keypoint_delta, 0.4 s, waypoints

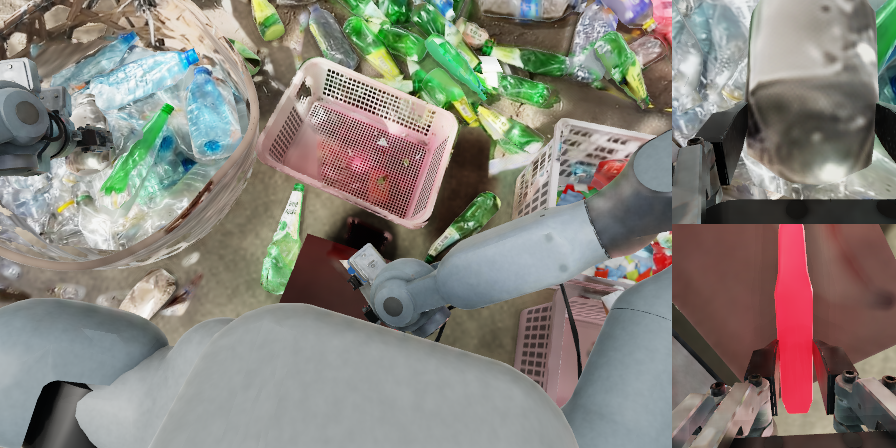R 87 991 55, -2 100 0, 77 1 64, 23. L -423 838 309, -14 96 24, 97 9 21, 71. Camera 1209, 0 98 21, 100 0 0

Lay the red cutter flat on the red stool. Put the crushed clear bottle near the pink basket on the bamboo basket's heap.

R462499502520500516488499483 L443523507449494500531501507
